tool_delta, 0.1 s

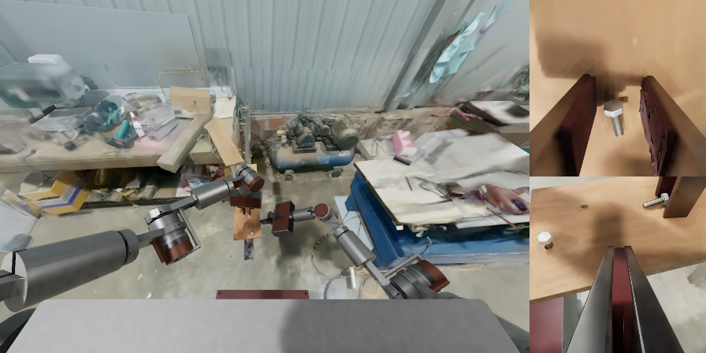R 1 804 420, -79 59 14, 17 0 98, 0. L -84 825 488, -1 100 -2, 100 1 -9, 24. Base. Camera 1640, 1 75 67, 100 -1 0

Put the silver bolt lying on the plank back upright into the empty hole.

R500500500500500500500 L500500500500500495501 B500500500
